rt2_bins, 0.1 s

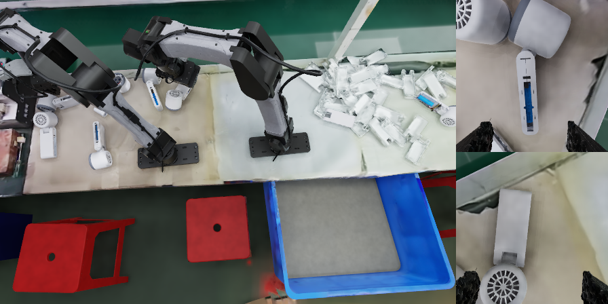R 220 105 124, 26 -15 -95, -45 -89 2, 74. L 234 512 121, -5 23 -97, 98 21 1, 54. Camera -247 12 859, 27 -3 -96, -10 -100 0

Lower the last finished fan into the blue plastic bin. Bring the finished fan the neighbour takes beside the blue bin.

0 128 132 126 128 128 126 55 128 128 128 128 128 127 112
